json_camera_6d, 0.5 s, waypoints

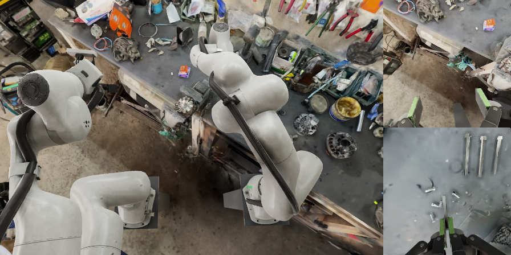R 125 -305 1210, 1 33 94, 2 94 -33, 7. L -329 -142 779, 0 -18 98, 100 -1 0, 87. Camera 1088, -1 -33 -94
{"right": {"position": [0.125, -0.305, 1.210], "rotation": [1.000, -0.026, 0.000, 0.025, 0.942, -0.335], "gripper": 0.007}, "left": {"position": [-0.329, -0.142, 0.779], "rotation": [-0.009, -0.983, -0.184, 1.000, -0.009, 0.000], "gripper": 0.087}}

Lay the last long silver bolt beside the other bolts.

{"right": {"position": [0.124, -0.305, 1.209], "rotation": [0.804, -0.563, 0.189, 0.594, 0.757, -0.272], "gripper": 0.000}, "left": {"position": [-0.329, -0.142, 0.779], "rotation": [-0.009, -0.983, -0.184, 1.000, -0.009, 0.000], "gripper": 0.087}}
